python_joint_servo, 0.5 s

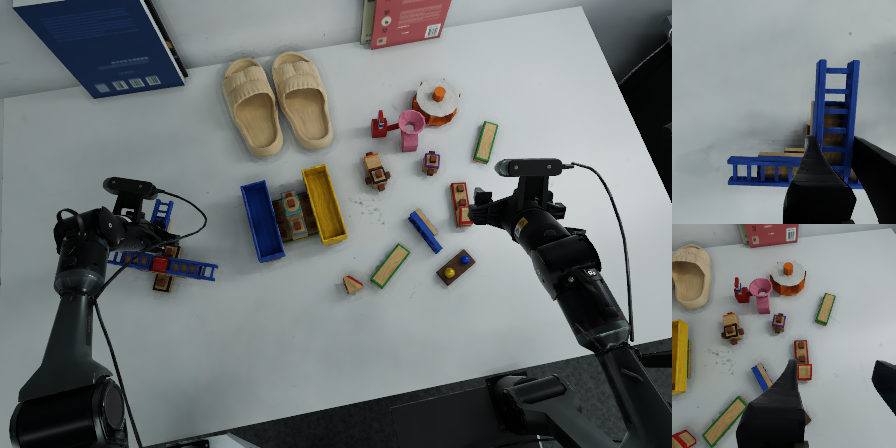R joints 3 68 -52 -13 35 21, 331 -309 216, 67 -12 -74, -17 -99 1, 67. L joints 3 106 -79 -8 53 25, 414 298 93, 24 -8 -97, -34 -94 -1, 31. Camera 118 13 930, 29 -6 -96, -19 -98 0
right.servo_j([0.044, 1.188, -0.902, -0.224, 0.611, 0.359])
right.gripper.move(0.067)
left.servo_j([0.058, 1.850, -1.378, -0.131, 0.925, 0.440])
left.gripper.move(0.031)

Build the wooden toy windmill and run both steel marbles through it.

right.gripper.move(0.068)
left.servo_j([0.057, 1.821, -1.299, -0.161, 0.869, 0.475])
left.gripper.move(0.018)
